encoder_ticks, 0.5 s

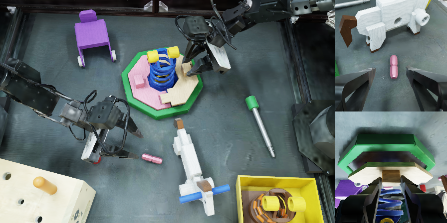R joints -42 10 33 59 40 -101, 176 -90 69, -19 61 -77, -96 -28 1, 30. L joints 1 10 51 25 -32 -14, -44 34 59, -22 -83 -52, -97 25 0, 42. Camera -261 -11 699, 44 -4 -90, 1 -100 5
1573,2157,2421,2716,2500,900,30,2056,2167,2630,2335,1682,1891,42

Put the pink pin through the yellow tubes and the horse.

1574,2157,2421,2716,2499,900,0,2048,2166,2630,2336,1682,1889,41
